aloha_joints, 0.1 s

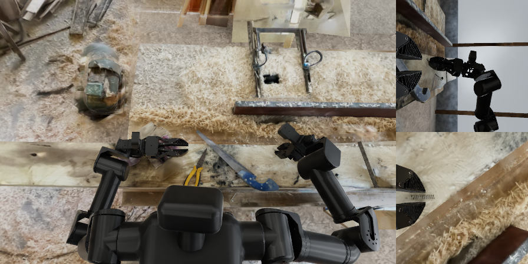R joints 14 -64 -8 -124 -8 59 61, 363 -384 18, 20 27 -94, 80 -60 0, 14. L joints 1 28 -11 -109 25 6 -72, 344 26 134, 0 -100 0, -100 0 0, 17. Camera 11 -5 1263, 33 -2 -94, 0 -100 2
[0.019, 0.480, -0.187, -1.903, 0.440, 0.113, -1.257, 0.16, 0.241, -1.120, -0.148, -2.166, -0.138, 1.038, 1.072, 0.14]

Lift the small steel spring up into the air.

[0.019, 0.480, -0.187, -1.903, 0.440, 0.113, -1.257, 0.15, 0.236, -1.114, -0.142, -2.168, -0.137, 1.050, 1.066, 0.00]
